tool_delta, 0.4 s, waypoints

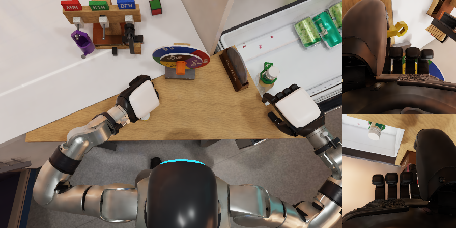R 283 800 165, -57 81 16, -48 -49 73, 36, tips -65 74 187, -70 128 192, -56 85 122, -74 95 116, -93 101 109. L -91 837 211, 2 92 40, -94 15 -31, 15, tips -24 -78 193, -25 -114 197, -29 -83 134, -49 -87 131, -70 -93 128. Camera 878, 0 98 18, 100 0 0

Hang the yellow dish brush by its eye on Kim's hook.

R500499500500500500501t500501500i500499499 L435492492513458500485t500501501i500499501
